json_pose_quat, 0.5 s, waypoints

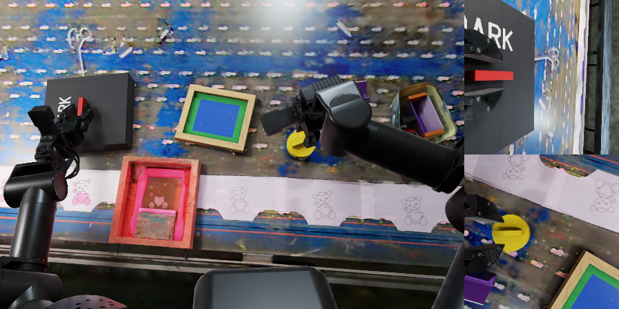R 474 -118 130, 1 0 -100, 94 35 1, 35. L 581 573 77, 86 8 -50, 9 -100 0, 43. Camera 153 -3 1015, 28 9 -95, 4 -100 -8
{"right": {"position": [0.474, -0.118, 0.130], "rotation": [0.004, 0.571, 0.821, 0.005], "gripper": 0.035}, "left": {"position": [0.581, 0.573, 0.077], "rotation": [0.024, -0.866, -0.038, -0.499], "gripper": 0.043}}

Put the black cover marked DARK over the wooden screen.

{"right": {"rotation": [0.005, 0.571, 0.821, 0.005], "gripper": 0.036}, "left": {"position": [0.581, 0.574, 0.078], "rotation": [0.024, -0.864, -0.041, -0.501], "gripper": 0.000}}
